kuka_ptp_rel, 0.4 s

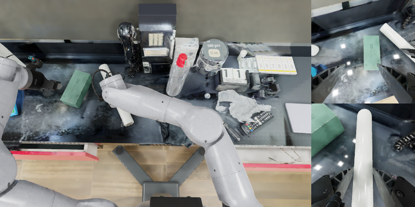R joints 1 -106 -10 -52 148 39 -57, 491 230 31, 37 18 -91, 45 -89 0, 43. L joints -61 -48 97 -72 -103 38 -43, 475 466 145, 33 -9 -94, -29 -96 -1, 82. Camera 114 43 899, 35 0 -94, 1 -100 0

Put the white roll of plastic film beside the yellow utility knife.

R: PTP_REL {A1 -0.55, A2 -0.25, A3 -0.43, A4 0.44, A5 -0.59, A6 -0.18, A7 0.63}
R: GRIP(28.7)
L: GRIP(82.6)
